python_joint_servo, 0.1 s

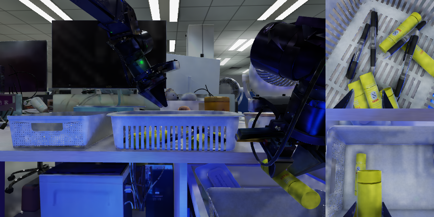R joints 33 77 26 -10 18 31, 254 -194 -3, 53 -1 -85, -3 -100 0, 23. L joints -27 136 130 -54 20 34, 481 -3 106, 22 -51 -83, -91 -41 1, 28. Camera -31 -9 103, 100 1 -2, 1 -100 0
right.servo_j([0.572, 1.347, 0.453, -0.174, 0.312, 0.546])
right.gripper.move(0.023)
left.servo_j([-0.464, 2.375, 2.263, -0.949, 0.350, 0.598])
left.gripper.move(0.028)

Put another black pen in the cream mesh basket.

right.servo_j([0.532, 1.622, 0.436, 0.134, 0.294, 0.512])
right.gripper.move(0.000)
left.servo_j([-0.507, 2.469, 2.280, -0.837, 0.299, 0.570])
left.gripper.move(0.030)
